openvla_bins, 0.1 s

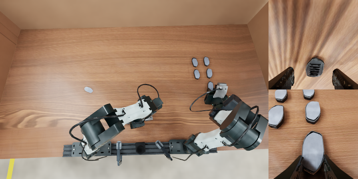R 441 3 921, 7 -63 77, 100 7 -3, 30. L -17 169 876, -32 39 86, 25 92 -32, 45. Camera 903, -4 -32 -95

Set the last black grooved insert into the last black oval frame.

128 127 128 128 129 128 68 128 128 128 128 128 128 124
